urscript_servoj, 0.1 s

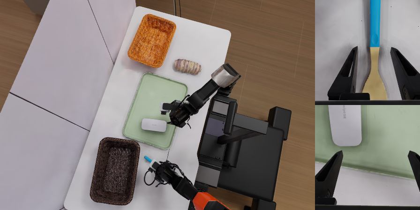R joints 58 116 -101 54 -20 46, 270 -19 105, 44 8 -89, 15 -99 -2, 88. L joints -19 82 -28 0 1 1, 253 243 27, 49 -18 -85, -34 -94 0, 44. Camera 282 225 1260, 5 -23 -97, -96 -29 2
servoj([1.0076, 2.0229, -1.7564, 0.9456, -0.3520, 0.7946]) # right
rq_move(16) # right
servoj([-0.3354, 1.4377, -0.4928, 0.0086, 0.0109, 0.0116]) # left
rq_move(135) # left

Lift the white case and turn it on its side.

servoj([1.0620, 2.2124, -2.0109, 1.0335, -0.3769, 0.8348]) # right
rq_move(17) # right
servoj([-0.3338, 1.3098, -0.5989, 0.2091, 0.0108, 0.0126]) # left
